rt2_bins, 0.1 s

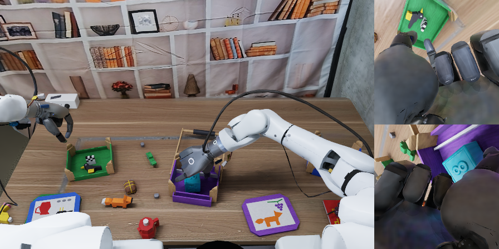R 515 12 69, 50 1 -86, 4 -100 1, 85, tips -73 -116 231, -74 -221 229, -28 -136 138, -7 -141 132, 7 -152 120. L 586 443 198, -18 0 -98, 98 1 -18, 16, tips -61 154 218, -61 178 218, -32 148 126, -15 158 120, 5 162 111. Camera -182 47 963, 73 -2 -68, -4 -100 -1

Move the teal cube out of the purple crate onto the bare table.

0 128 128 126 128 128 128 27 128 128 128 128 128 128 128 128 128 128 128 128 128 128 128 128 128 128 128 128 128 207 128 128 128 128 128 128 128 128 128 128 128 128 128 128 128
